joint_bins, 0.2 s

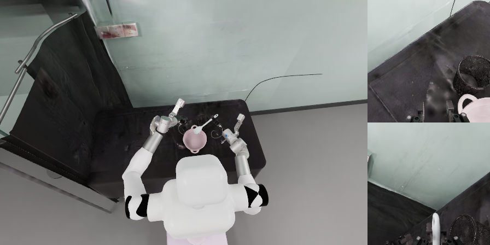R joints 2 15 3 -103 75 30 -4, 549 -189 203, 90 42 -12, 14 -54 -83, 11. L joints -45 17 41 -84 -36 57 -4, 590 6 172, 60 -48 -64, -63 -78 0, 34. Camera -146 47 1271, 53 -3 -84, -8 -100 -1

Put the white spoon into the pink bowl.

114 122 126 129 122 115 139 0 127 129 129 128 126 128 129 123
